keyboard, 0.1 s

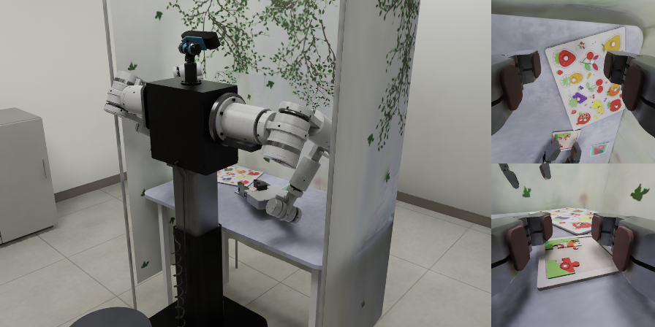R 10 829 1982, -40 9 91, 92 4 40, 68. L -237 752 2179, 17 97 20, 64 -26 73, 102. Camera 869, 0 34 94, 100 0 0

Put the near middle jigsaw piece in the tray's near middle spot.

R> a3 r1 s12 e1 j1 x1
